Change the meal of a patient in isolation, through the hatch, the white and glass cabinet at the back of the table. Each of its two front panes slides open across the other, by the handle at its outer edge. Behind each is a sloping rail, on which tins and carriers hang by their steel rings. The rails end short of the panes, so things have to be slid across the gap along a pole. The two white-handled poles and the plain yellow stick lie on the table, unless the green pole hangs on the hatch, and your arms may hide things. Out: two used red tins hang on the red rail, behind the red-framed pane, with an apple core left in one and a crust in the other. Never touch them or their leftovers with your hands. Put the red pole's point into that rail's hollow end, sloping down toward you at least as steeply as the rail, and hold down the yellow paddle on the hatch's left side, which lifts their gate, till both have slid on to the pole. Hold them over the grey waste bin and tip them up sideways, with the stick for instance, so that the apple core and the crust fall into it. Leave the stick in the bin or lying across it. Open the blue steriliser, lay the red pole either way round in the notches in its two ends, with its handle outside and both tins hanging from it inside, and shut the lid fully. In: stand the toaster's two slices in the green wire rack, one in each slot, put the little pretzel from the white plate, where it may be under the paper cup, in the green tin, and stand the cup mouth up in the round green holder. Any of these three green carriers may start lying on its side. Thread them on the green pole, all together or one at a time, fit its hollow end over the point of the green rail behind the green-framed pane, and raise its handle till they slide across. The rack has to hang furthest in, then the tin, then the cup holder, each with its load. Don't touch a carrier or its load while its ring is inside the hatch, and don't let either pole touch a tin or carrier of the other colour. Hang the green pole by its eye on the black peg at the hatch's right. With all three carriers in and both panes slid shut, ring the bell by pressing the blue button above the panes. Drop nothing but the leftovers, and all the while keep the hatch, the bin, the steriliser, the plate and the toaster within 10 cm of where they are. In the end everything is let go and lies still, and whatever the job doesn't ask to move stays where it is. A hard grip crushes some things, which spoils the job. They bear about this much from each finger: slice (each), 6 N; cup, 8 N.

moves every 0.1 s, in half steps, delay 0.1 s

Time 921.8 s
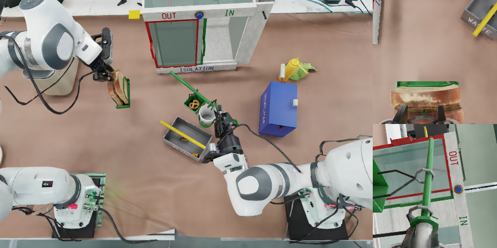C571 R529681330479505598517402508018e625590266 L428686364520598503512501401032e388591249

L556488516498534506490
L561488520498538508490
L544490515500530508490
L553490519500534508490
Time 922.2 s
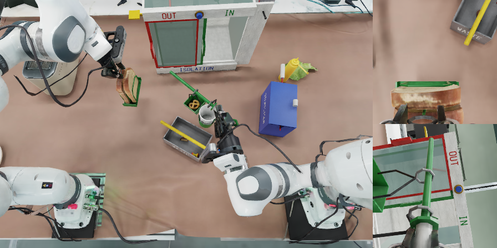C571 R529681330479505598517402508018e625590266 L438684366522598499494500400032e388590256

L559490522500538510490
L542492517500530510490
L551490521500534510490
L557490524502538510490
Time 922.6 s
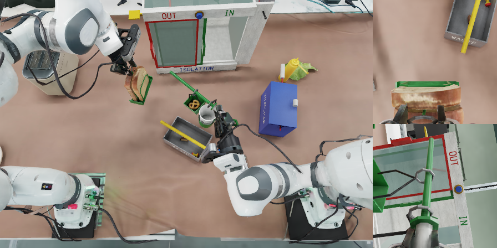C571 R529681330479505598517402508018e625590266 L450682368521598495475501403032e389590264

L541492519502530510490
L551490521502534510490
L559490524502538510490
L543492521502530510490
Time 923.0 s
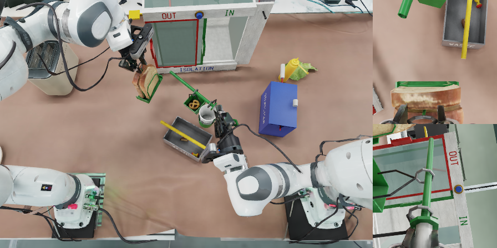C571 R529681330479505598517402508018e625590266 L459680370520598492458501409032e390591271

L553490523502532508490
L559490524502536508490
L547492519504530510490
L550496507504522510490
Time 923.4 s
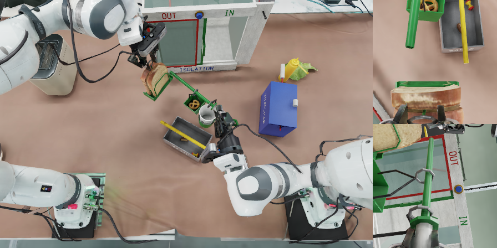C571 R529681330479505598517402508018e625590266 L469678371519598489443501418032e392592279

L544502495504514510490
L534502491504510510490
L524504487504506510490
L516502486504502512490
